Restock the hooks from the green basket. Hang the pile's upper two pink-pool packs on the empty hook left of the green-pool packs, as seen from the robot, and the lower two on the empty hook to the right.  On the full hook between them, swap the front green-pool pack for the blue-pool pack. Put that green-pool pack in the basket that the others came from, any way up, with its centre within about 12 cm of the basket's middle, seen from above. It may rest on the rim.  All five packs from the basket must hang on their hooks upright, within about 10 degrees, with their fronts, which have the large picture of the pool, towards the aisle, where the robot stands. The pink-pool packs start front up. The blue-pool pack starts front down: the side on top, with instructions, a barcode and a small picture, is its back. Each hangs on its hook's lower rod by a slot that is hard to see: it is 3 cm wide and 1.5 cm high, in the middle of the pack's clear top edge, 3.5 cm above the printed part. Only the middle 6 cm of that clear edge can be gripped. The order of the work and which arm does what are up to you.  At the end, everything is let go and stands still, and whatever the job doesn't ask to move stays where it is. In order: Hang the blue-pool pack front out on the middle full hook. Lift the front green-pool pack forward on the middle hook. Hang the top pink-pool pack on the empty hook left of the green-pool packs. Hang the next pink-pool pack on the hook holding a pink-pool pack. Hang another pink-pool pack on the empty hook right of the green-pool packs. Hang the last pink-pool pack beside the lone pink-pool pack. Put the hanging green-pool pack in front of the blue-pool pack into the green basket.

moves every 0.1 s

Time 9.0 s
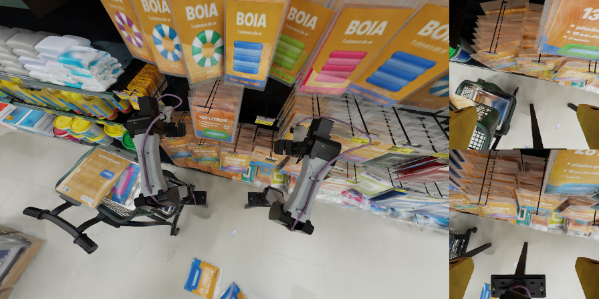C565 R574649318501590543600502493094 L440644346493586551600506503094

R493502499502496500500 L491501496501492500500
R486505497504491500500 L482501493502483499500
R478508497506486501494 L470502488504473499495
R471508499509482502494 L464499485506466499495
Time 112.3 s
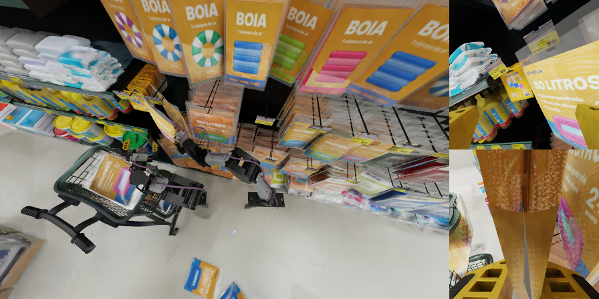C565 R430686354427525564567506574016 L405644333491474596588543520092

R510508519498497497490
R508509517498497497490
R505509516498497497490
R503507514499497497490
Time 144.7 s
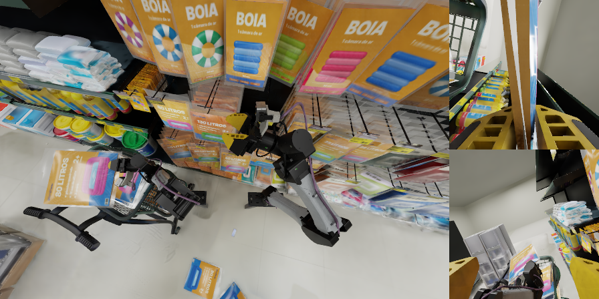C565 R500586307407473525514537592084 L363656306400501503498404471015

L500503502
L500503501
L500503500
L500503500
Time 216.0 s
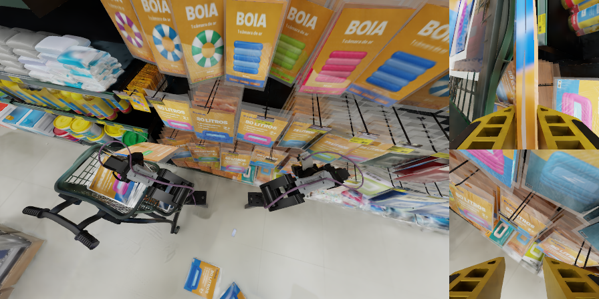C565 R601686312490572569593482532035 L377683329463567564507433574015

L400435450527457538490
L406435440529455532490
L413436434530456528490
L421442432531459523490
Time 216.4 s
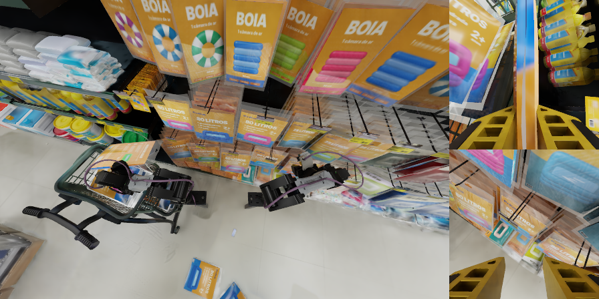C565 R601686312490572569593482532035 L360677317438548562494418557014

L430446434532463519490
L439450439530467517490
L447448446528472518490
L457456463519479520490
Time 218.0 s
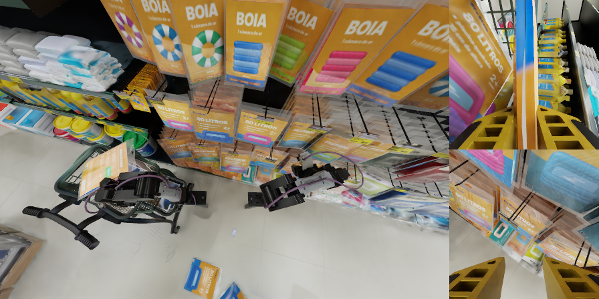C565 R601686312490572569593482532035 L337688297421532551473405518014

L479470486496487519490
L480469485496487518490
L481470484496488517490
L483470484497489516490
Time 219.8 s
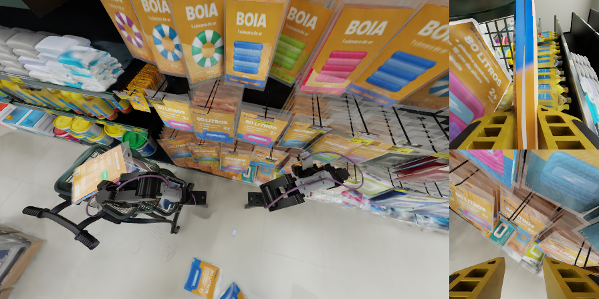C565 R601686312490572569593482532035 L337685292414528543479404520015

L499473496500499509490
L499472496500499510490
L499472496500499510490
L498471496500499510490
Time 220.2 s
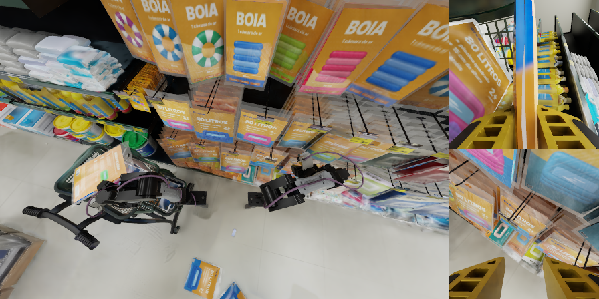C565 R601686312490572569593482532035 L337684291414527542479404520015

L498473497500499509490
L498479498500500508490
L498486499500500506490
L498493500500500503490
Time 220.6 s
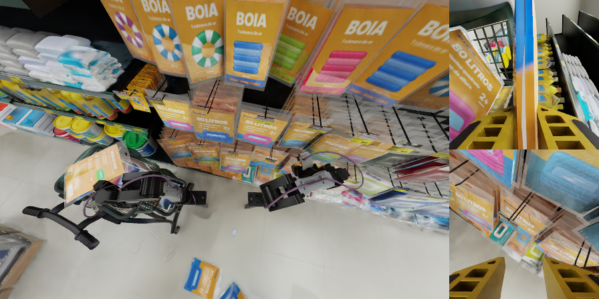C565 R601686312490572569593482532035 L337679291412521542486403520015

L499497500
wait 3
L499504500
L499507499
L500512499501500500490
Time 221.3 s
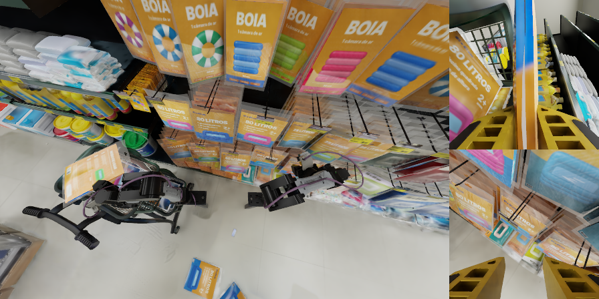C565 R601686312490572569593482532035 L336678291411520542488403520015

L500518498
L501527498
L502533497502500497490
L504533498499499495505
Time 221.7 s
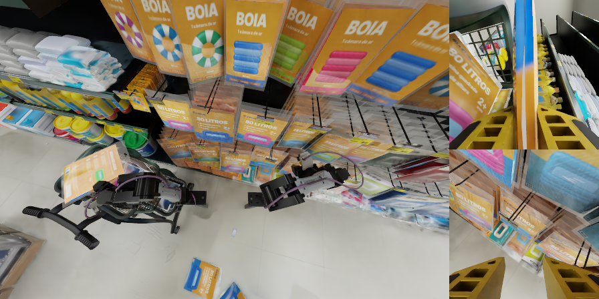C565 R601686312490572569593482532035 L335681290411517542491402520015

L505532498496499493500
L505528498491499491514
L504529498488498489507
L504534497486497486515
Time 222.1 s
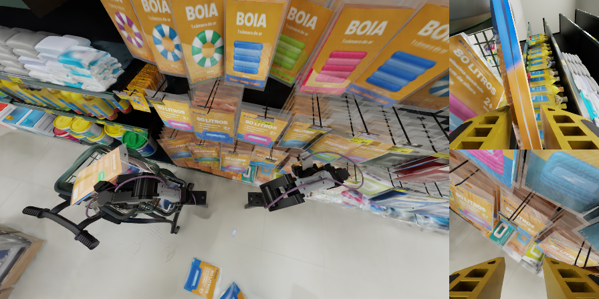C565 R601686312490572569593482532035 L335682290411519542490403524027

L504537497484497484508
L504541495484496483515
L506549495485496480509
L512552491487496479505
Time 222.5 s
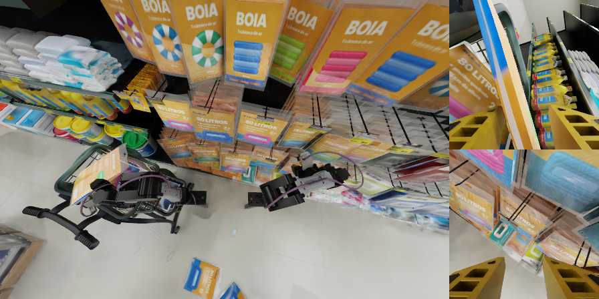C565 R601686312490572569593482532035 L334681290411524538490407535042

L518550489490496479500
L525545484490497480500
L532542481491497480500
L537544477491497479500
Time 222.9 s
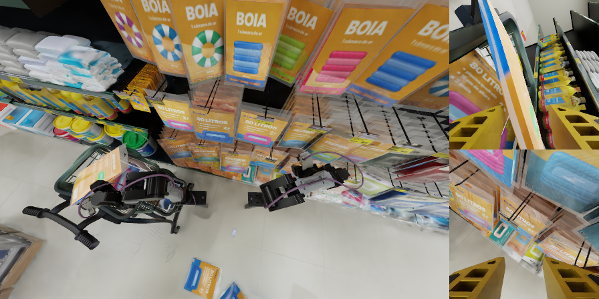C565 R601686312490572569593482532035 L337678285410527533488410541042

L541549479492498478500
L540542487495500477500
L539536493498501475500
L535524498502502476500
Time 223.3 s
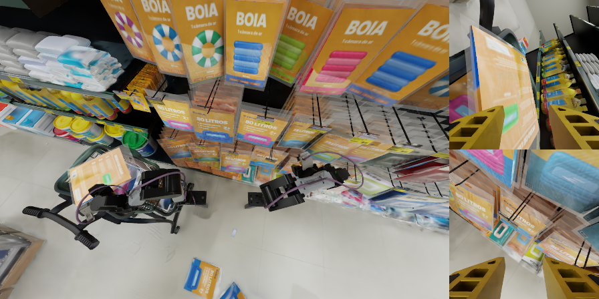C565 R601686312490572569593482532035 L344670279408527529489412546042

L531515500505503478500
L524509503509503480500
L519506505512503481500
L516510507514503480500
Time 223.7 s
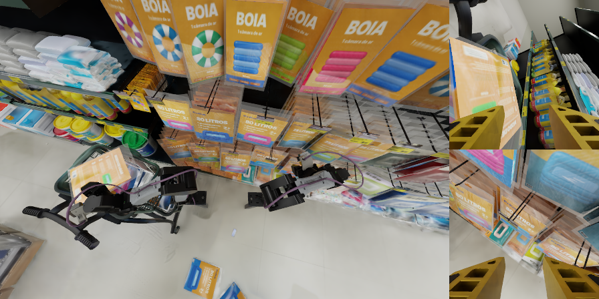C565 R601686312490572569593482532035 L348657279408522532494410544042

L513513506514502480500
L510520504513502480500
L508524503512501480500
L505535501510501479500
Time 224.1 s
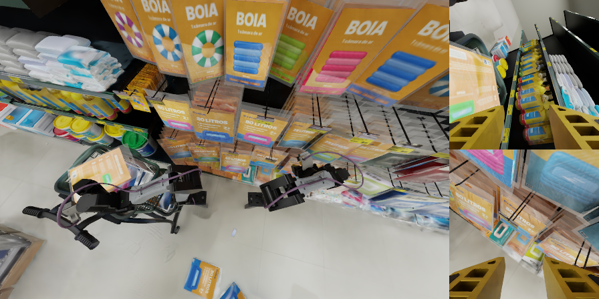C565 R601686312490572569593482532035 L351645281408516537498407537042

L503542500507500478500
L502547500506500478500
L502549499505499479500
L502549499504499479500
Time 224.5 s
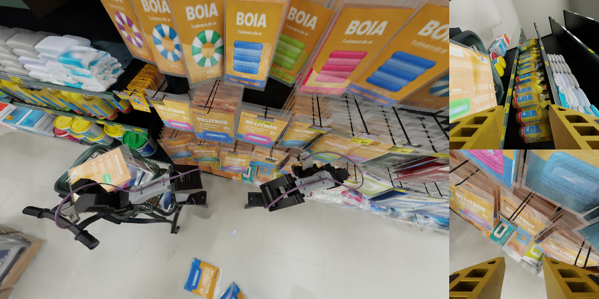C565 R601686312490572569593482532035 L351643281409517538497406534042

L502548499504499480500
L501546499504499481500
L501542499503499483500
L502537499503499485500
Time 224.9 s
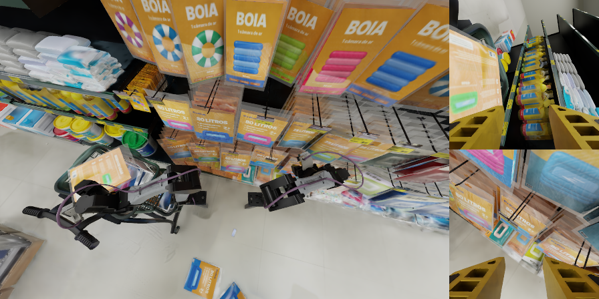C565 R601686312490572569593482532035 L351649281411524539489406532042

L504528499502499488500
L503518499501499492500
L502510500500499496500
L501505500
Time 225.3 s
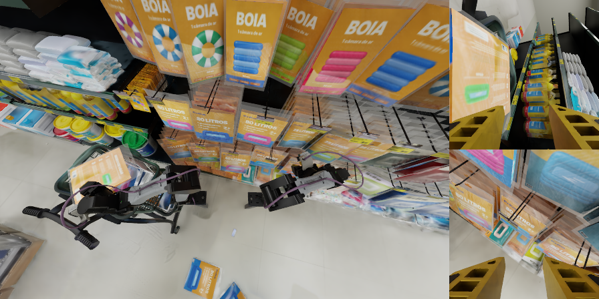C565 R601686312490572569593482532035 L352655281413531538481407531042

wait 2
L500497501
L500497501
L500497501
L500497501
L500497500
L500497500
L500497500
L500497500
L500497500
L500497500
L500497501
L500497501
L500498500
L500498500
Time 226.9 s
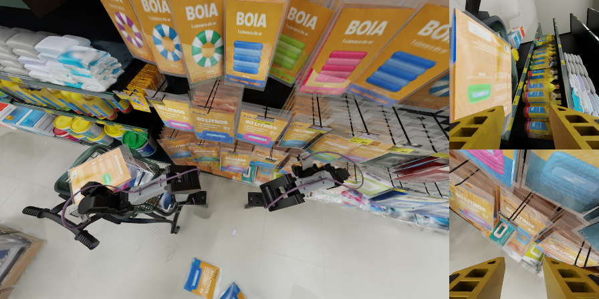C565 R601686312490572569593482532035 L352656281413531537480407531042

hold
hold
hold
hold
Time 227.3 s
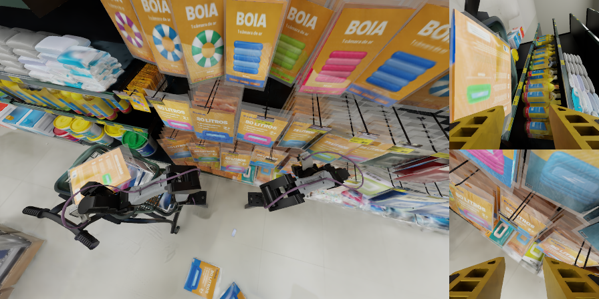C565 R601686312490572569593482532035 L352655281412531537480407531042

hold
hold
